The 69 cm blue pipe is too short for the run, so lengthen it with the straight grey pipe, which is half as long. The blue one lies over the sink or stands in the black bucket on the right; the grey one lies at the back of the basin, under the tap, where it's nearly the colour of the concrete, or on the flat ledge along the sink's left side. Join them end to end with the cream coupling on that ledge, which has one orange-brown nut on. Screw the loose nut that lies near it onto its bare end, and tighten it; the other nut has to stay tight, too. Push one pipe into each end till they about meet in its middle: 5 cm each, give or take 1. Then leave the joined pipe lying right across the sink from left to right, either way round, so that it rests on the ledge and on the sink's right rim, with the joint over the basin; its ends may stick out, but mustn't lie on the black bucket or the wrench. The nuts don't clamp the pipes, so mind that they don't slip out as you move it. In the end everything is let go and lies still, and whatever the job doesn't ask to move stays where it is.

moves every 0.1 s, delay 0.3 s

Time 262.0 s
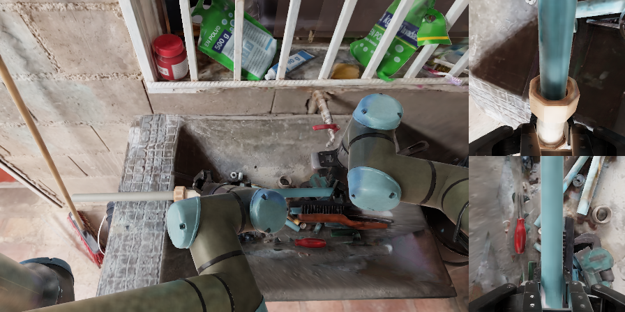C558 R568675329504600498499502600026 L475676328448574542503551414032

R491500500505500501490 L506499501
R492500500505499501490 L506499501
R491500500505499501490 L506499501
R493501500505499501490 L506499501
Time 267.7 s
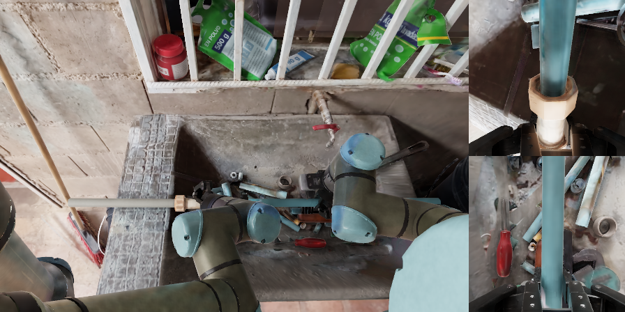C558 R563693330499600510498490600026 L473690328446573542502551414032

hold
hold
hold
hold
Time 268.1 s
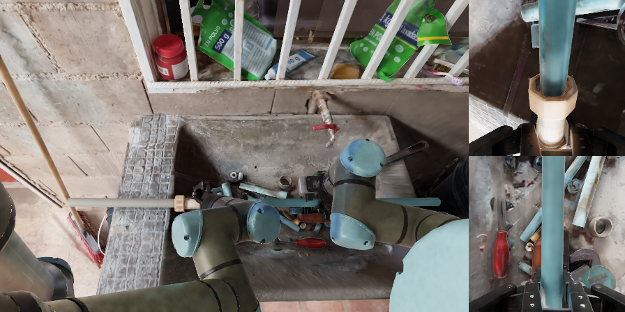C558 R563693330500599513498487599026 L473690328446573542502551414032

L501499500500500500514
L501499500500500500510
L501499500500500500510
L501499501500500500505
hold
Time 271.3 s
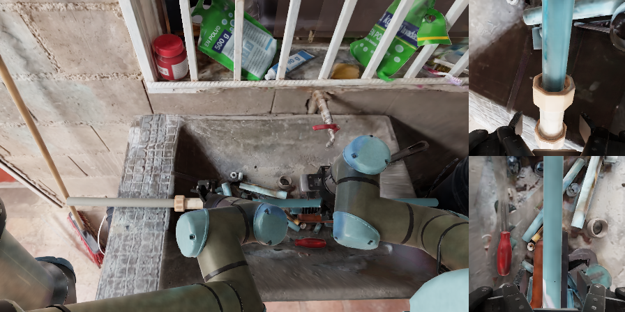C558 R562688329499599514498486599063 L475687326446573542502551414070

R500485500 L504487497
R500485501 L503486498
R500484500 L502485499
R500484500 L502485499
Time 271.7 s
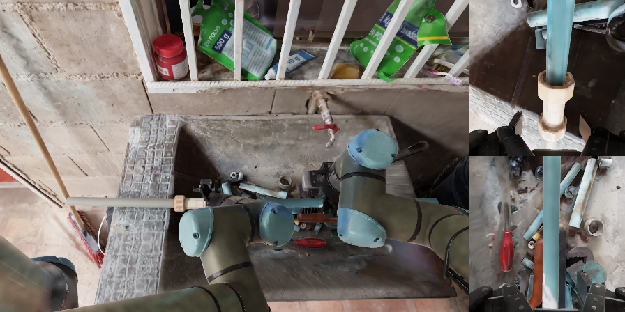C558 R562683328499599514498486599063 L477682325446573542502551414070

R500485500 L502485499
R500485501 L502485499
R500490500 L501491499
R500495501 L500496499
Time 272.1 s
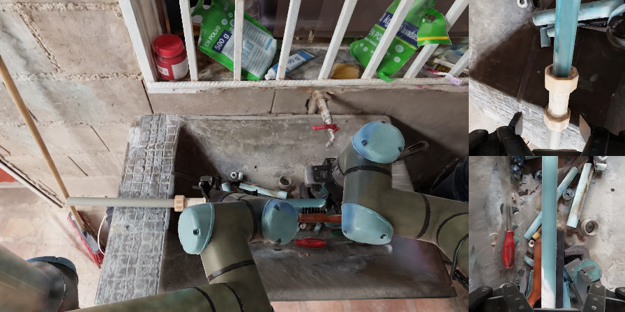C558 R562677328499599514498486599063 L478677324446573542502551414070

hold
hold
hold
hold
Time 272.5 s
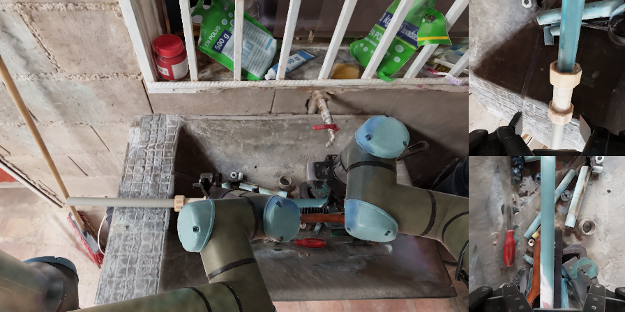C558 R562674328499599514498486599063 L478674324446573542502551414070

hold
hold
hold
hold
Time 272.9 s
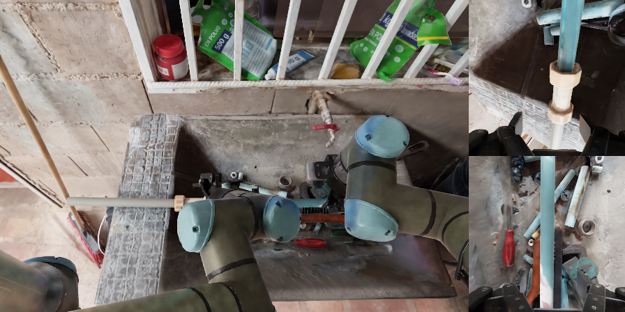C558 R563674328499599514498486599063 L478674324446573542502551414070

hold
hold
hold
hold
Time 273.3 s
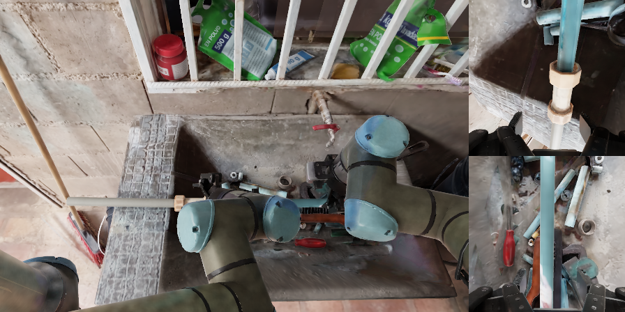C558 R563674328499599514498486599063 L478674324446573542502551414070

hold
hold
hold
hold
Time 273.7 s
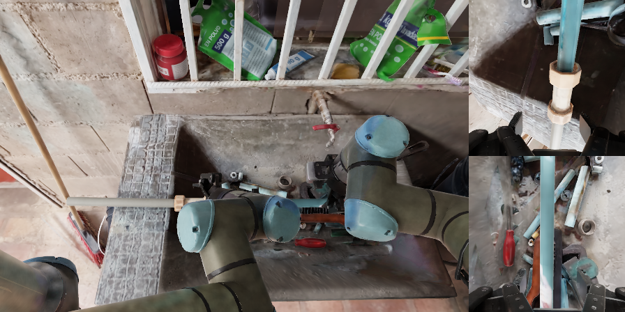C558 R563674328499599514498486599063 L478674324446573542502551414070

done
